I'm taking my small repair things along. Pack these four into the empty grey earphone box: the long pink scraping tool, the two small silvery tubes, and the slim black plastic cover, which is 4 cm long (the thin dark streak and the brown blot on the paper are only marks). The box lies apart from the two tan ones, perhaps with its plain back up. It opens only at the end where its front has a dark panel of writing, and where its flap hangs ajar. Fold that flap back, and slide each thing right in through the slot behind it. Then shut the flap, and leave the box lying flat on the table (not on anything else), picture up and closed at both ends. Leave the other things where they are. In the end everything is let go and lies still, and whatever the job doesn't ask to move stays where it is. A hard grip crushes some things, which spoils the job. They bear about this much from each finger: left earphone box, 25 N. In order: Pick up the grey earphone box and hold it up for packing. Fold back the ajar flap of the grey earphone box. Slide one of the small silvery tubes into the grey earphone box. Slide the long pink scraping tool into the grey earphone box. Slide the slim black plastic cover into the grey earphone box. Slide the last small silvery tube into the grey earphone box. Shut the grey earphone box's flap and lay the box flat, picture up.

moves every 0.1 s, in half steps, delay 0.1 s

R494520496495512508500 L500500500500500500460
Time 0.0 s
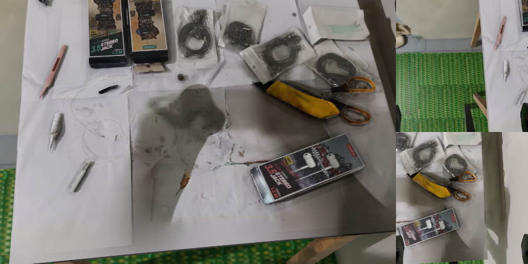C567 R586603321499588548600499504098 L407603317498589546600500505098

R490540495487526517500 L500500500500500500460
R481574489476550528500 L500500500500500500460
R473592486471568534500 L500500500500500500460
R469608484467584535500 L500500500500500500460
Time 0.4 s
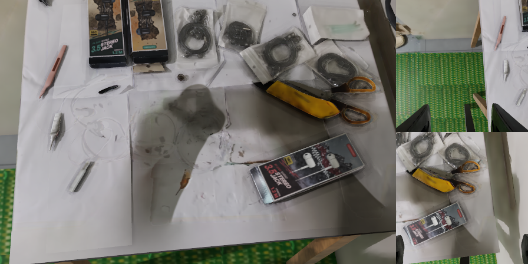C567 R584611320497592540599507491098 L407603317498589546600500505041

R471610484464594531500 L500500500500500500469
R473610486464600525500 L500500500500500500484
R475614488463604519500
R475616488463606513500
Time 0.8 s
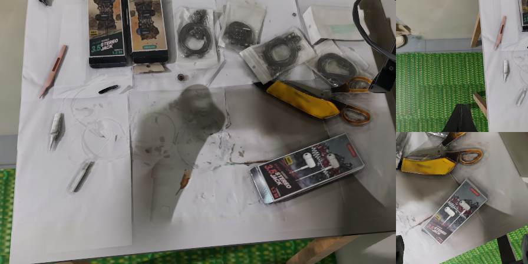C567 R578630316495598521585515450098 L407603317498589546600500505000

R475616488464608505500
R483596493470596498500
R492580495475584494500
R500544498487558493500
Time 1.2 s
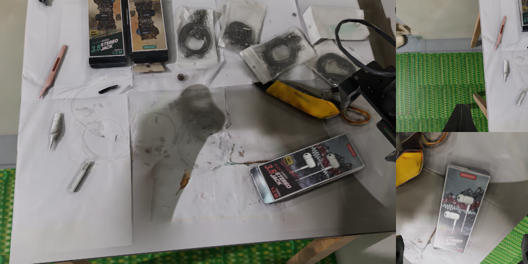C567 R573648315497600503553504416098 L407603317498589546600500505000

R504520496494536494500
R506504494498518494500
R505502492496510494500
R505502488494506494500
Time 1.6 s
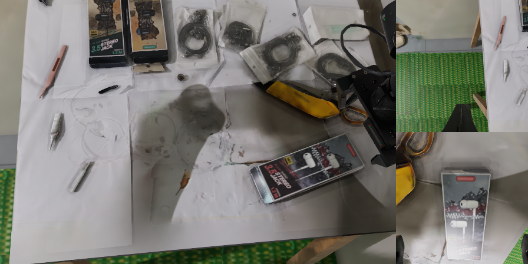C567 R572652316498600501537502407098 L407603317498589546600500505000

R505502486494502494500
R505502486494502496500
R503502488494500496500
R503502488
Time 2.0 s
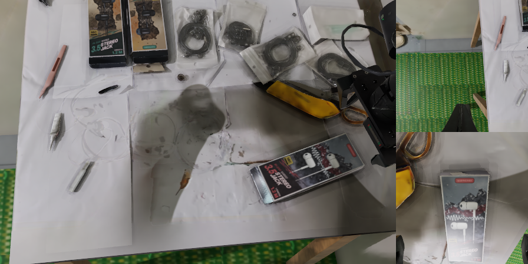C567 R573652316500600501535501406098 L407603317498589546600500505000

R501502492
R502502494
hold
hold
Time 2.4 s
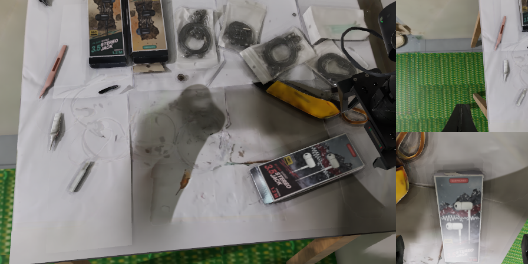C567 R573652314501600499535499406098 L407603317498589546600500505000

hold
hold
R496522504500498502491
R494544506500498502491
R493570509502498502495
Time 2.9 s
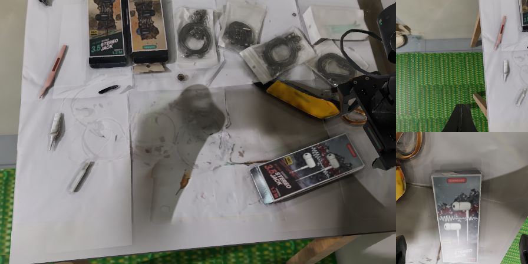C567 R573653313501600497535497406092 L407603317498589546600500505000

R491582517
R492578525508498501500
R492572531512498503500
R495556535514500503500
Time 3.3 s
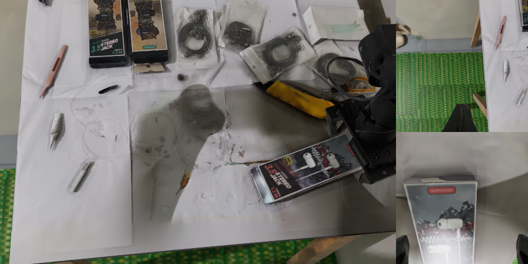C567 R573667311501600493536493407090 L407603317498589546600500505000

R494542531514500503500
R494532531512500503500
R496530526512500503500
R496532520508500501500
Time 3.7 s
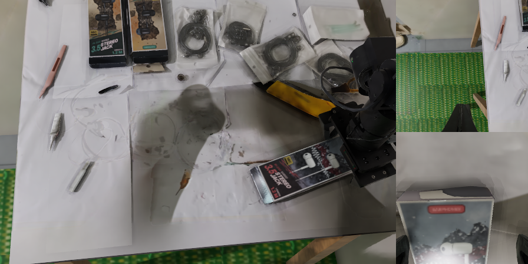C567 R573674312501600495536495407090 L407603317498589546600500505000

R495532518508500501500
R495522518508500501500
R495510518508500501500
R495502518508500501500
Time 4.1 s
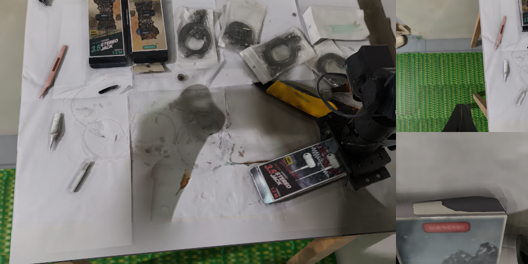C567 R573678313501600496536496407090 L407603317498589546600500505000

R497500514506500502500
R497500512
R497500512
R497500510
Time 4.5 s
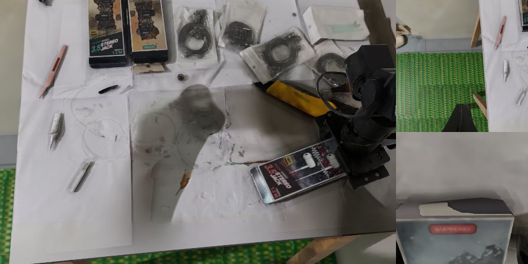C567 R572679314501600497536497407090 L407603317498589546600500505000

R498500506
R498500504
hold
hold
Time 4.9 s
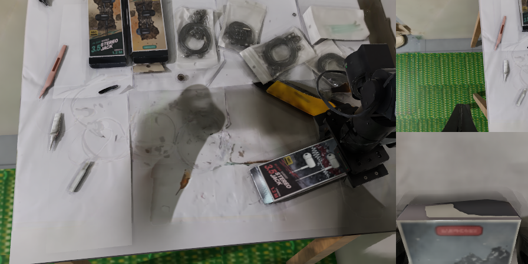C567 R572679314501600499536498407090 L407603317498589546600500505000

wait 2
R498498500500500502495 L500500500500500500506
R498498500500500502495
R498498500500500502493
R500498500500500500493
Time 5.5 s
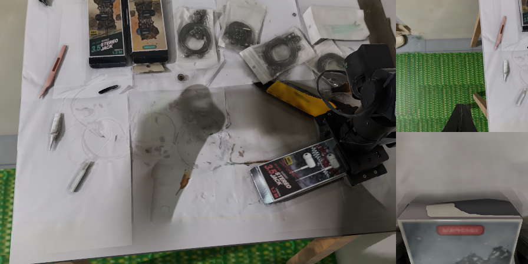C567 R572679315500600499536499407083 L407603317498589546600500505000

R500498500500500500493
R502498500500500500493
R500500500500500500493
R500498500500500500493
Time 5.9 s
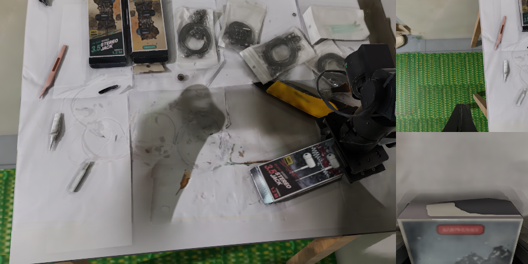C567 R572679315500600499536499407074 L407603317498589546600500505000

R502498500500500500493
R502498502500500500495
R500500500
R500498500
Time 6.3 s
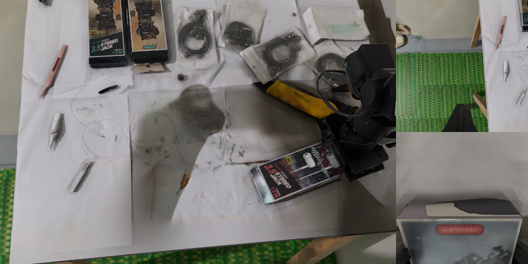C567 R572679315500600499536499407070 L407603317498589546600500505000

R500498500500500500506
hold
R498474502 L514514499508506493500
R496448502 L530530500517514487500
R459424509503502510500 L556552498532522477500
R419410510506502520500 L575554504548528470500
R374432510503502532500 L585552513560534467500
